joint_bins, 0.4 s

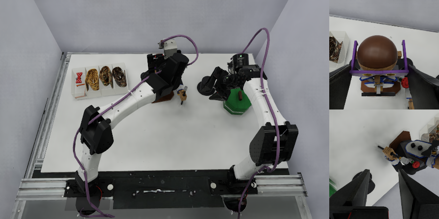R joints 2 91 84 -54 -25 34, 355 -200 200, 42 44 -80, 29 76 57, 53. L joints -48 116 110 -20 -56 -23, 456 0 277, 95 18 -24, 20 -98 2, 81. Camera -170 17 962, 50 -3 -87, -2 -100 3

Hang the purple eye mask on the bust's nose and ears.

128 128 128 128 128 128 146 128 127 121 134 128 128 114
